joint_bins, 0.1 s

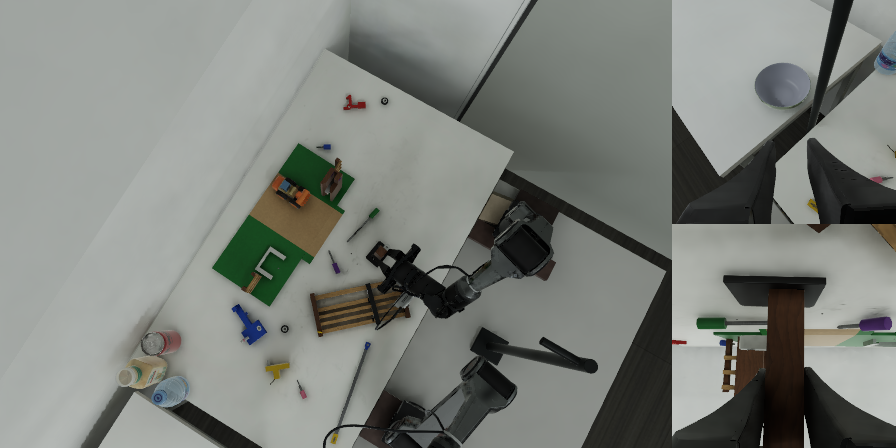R joints 73 110 -48 -78 61 -37, 272 -58 70, 86 -15 -49, 17 99 0, 22. L joints 78 35 -43 -28 61 35, 124 449 259, 51 57 -64, 74 -67 -1, 21. Camera 291 131 1440, 8 -14 -99, -86 -50 0

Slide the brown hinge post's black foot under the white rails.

127 120 127 133 129 117 1 128 128 128 128 128 128 63
